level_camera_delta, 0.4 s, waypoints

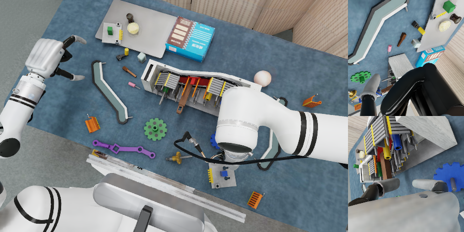R 152 584 104, -22 65 73, 58 69 -44, 20, tips 3 99 119, -8 120 145, -14 81 85, -30 80 74, -46 82 66. L -285 563 321, 68 69 24, 14 -45 88, 95, tips 12 70 143, 24 157 146, 22 86 74, 40 82 70, 57 84 62. Camera 751, 1 97 25, 100 -1 0

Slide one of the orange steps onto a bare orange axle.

R587510390452477494507t500500500i500500500 L500500500500500500501t500500500
